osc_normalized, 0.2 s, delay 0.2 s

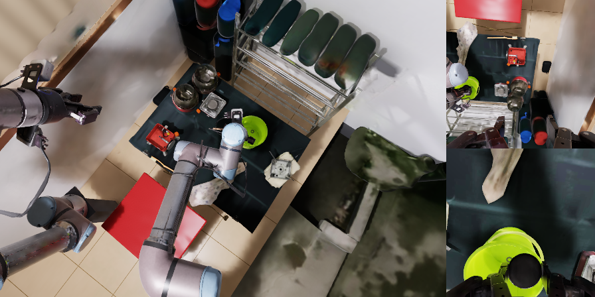R 786 6 142, 29 10 -95, -31 95 1, 46. L 439 270 612, 45 12 -88, -26 97 0, 60. Camera 508 -178 1299, 15 16 -98, 72 -69 0

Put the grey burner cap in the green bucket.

[-0.005, 0.005, -0.005, -0.002, 0.000, 0.006, 0.86, 0.000, 0.000, 0.000, 0.000, 0.000, 0.000, -0.38]
